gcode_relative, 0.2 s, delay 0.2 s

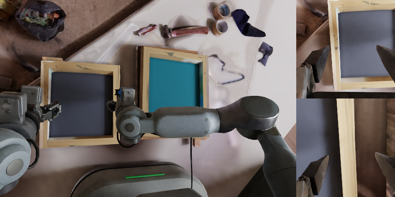R 337 91 106, 25 0 -97, 1 -100 0, 70. L 326 346 293, 37 -2 -93, -4 -100 1, 69. Camera 294 198 940, 7 -28 -96, 0 -96 28

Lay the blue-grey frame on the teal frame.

T1 G91 G1 X-0.6 Y0.5 Z-0.5 A0.0 B0.0 C0.0 S70.1
T2 G91 G1 X0.5 Y1.3 Z0.1 A0.1 B0.0 C0.1 S69.9
